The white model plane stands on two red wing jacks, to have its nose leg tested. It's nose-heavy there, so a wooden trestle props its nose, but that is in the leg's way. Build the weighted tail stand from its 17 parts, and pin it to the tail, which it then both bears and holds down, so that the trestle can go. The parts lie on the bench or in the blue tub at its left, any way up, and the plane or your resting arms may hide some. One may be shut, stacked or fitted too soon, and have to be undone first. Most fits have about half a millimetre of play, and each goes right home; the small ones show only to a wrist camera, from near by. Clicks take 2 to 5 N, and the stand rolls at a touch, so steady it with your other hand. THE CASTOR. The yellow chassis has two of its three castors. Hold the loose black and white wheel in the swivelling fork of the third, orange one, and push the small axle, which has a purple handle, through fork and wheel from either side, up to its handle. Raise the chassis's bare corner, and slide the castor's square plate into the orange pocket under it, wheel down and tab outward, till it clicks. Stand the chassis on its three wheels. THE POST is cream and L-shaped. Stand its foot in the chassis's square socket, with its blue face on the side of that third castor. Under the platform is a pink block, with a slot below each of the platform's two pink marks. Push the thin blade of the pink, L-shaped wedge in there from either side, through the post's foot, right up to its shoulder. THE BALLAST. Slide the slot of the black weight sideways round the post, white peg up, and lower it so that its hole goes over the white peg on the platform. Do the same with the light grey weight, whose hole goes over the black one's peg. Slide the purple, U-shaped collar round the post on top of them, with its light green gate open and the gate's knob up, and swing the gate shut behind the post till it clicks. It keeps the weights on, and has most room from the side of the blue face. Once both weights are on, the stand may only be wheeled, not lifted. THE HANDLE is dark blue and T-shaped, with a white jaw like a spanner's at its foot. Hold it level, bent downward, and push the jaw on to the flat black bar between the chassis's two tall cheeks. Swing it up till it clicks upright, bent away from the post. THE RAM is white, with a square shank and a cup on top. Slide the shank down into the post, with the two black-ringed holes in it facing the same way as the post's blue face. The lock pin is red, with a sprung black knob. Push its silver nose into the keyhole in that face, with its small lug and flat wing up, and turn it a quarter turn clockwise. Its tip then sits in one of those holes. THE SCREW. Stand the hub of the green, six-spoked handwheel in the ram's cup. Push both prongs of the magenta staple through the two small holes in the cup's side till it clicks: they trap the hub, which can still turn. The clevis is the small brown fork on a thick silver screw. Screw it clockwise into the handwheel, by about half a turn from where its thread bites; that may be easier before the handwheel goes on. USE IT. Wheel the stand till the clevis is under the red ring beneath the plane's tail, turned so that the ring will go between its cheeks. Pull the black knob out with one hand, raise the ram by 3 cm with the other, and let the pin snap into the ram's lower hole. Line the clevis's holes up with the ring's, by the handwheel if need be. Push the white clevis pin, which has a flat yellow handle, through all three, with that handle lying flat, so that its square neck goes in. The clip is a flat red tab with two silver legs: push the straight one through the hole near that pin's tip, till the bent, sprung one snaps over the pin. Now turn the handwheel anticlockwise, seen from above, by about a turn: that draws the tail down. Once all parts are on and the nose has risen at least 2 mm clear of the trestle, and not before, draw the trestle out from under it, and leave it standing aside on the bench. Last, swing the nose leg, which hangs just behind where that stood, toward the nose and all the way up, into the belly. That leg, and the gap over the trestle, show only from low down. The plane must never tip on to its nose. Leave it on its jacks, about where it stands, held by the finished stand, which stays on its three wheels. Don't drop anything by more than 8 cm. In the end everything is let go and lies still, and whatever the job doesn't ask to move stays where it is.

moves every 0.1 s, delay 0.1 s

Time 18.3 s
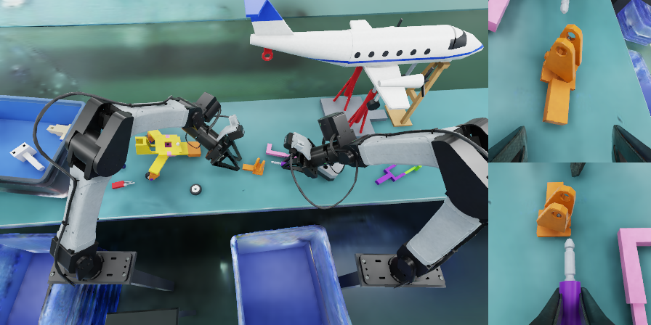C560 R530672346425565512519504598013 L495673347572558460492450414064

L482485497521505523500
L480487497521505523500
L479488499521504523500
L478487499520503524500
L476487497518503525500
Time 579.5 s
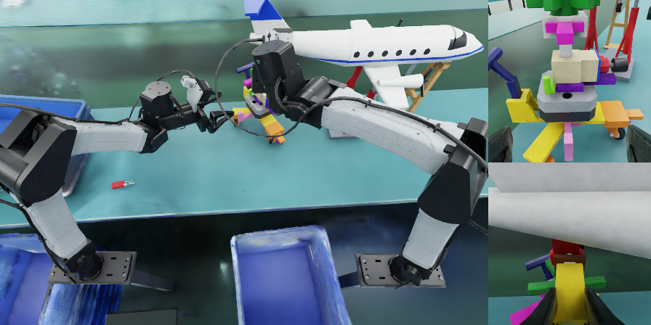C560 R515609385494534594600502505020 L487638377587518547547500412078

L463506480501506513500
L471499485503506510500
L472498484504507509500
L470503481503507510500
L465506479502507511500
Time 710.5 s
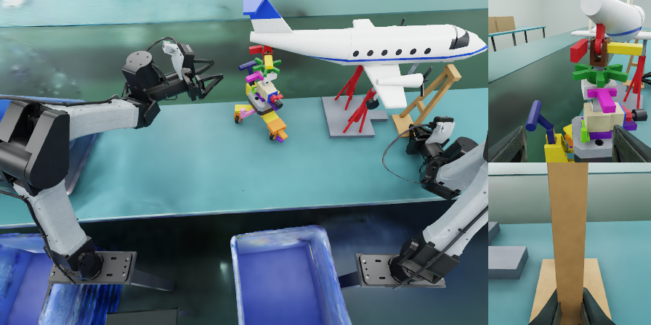C560 R640670381495517598600500505013 L482619392589500546546501411059

R517499470
R521499471499498499490
R524499472
R525499474
R524499478
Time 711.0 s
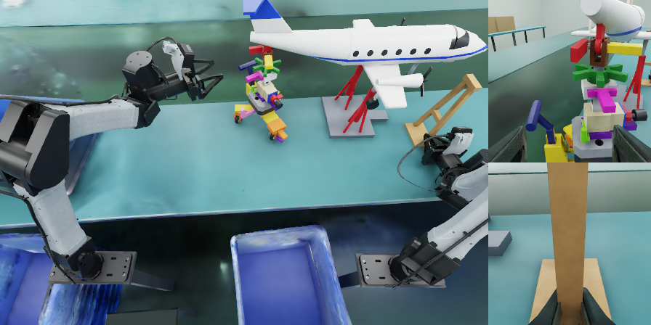C560 R649670372495517598600500505013 L482619392589500546546501411059

R523499482
R520499485
R513499489
R510499490
R509499491
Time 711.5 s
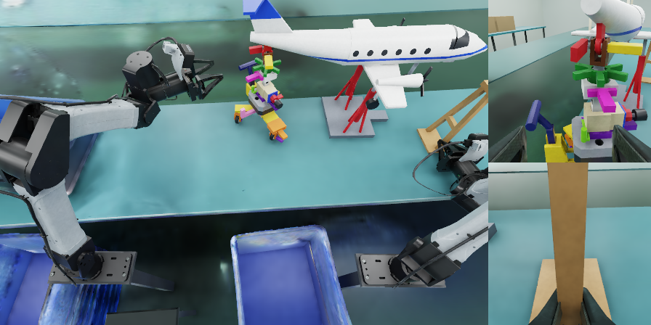C560 R658670367494517598600500506013 L482619392589500546546501411059

R511499491
R512499492
R511499492
R508499494
R507500493
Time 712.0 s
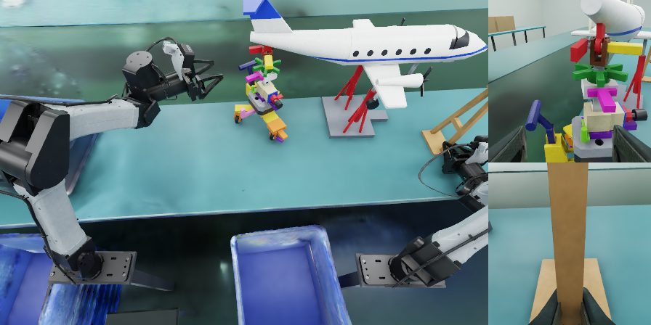C560 R661670365494518598600501506013 L482619392589500546546501411059

R507500494
R506500494
R505500495
R502500497
R501500497
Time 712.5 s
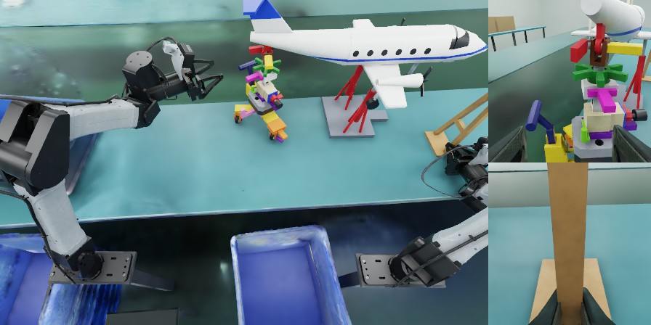C560 R663670364494518598600501506013 L482619392589500546546501411059

R501500497
R502500497
R501500498
hold
hold
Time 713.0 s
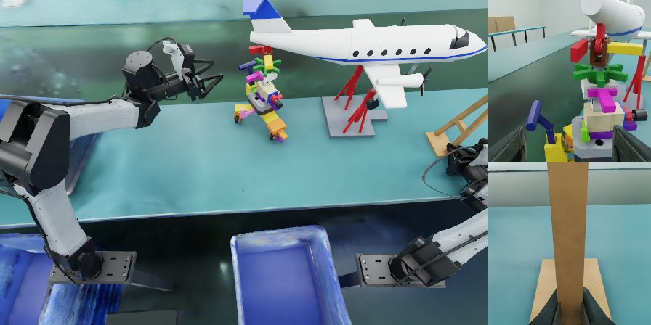C560 R663670363494518598600500506013 L482619392589500546546501411059

hold
R500501500
hold
R500502500500501500514
R500502500500501500510
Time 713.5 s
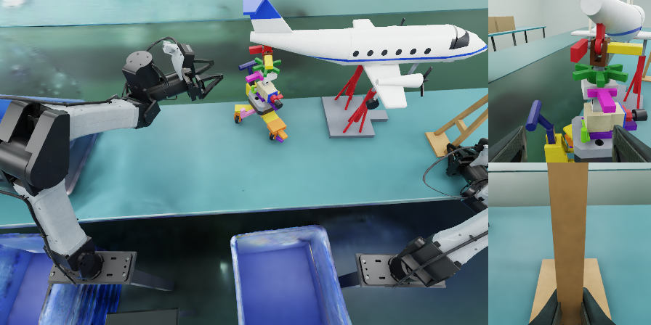C560 R663670363493517598600500507014 L482619392589500546546501411059

R500502500499501500507
R500502500
hold
hold
R500501500500501500521
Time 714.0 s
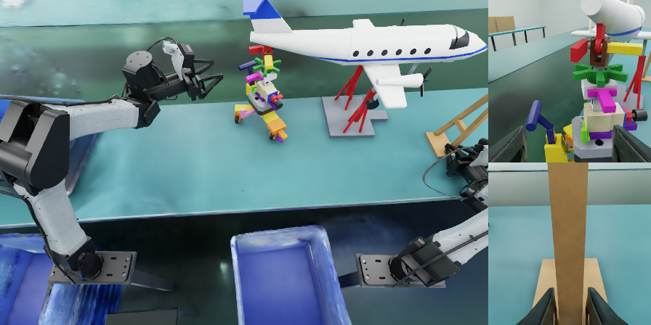C560 R663670363493517598600500507023 L482619392589500546546501411059

R500501500500501500521
R500501500500501500510
hold
hold
R498501500
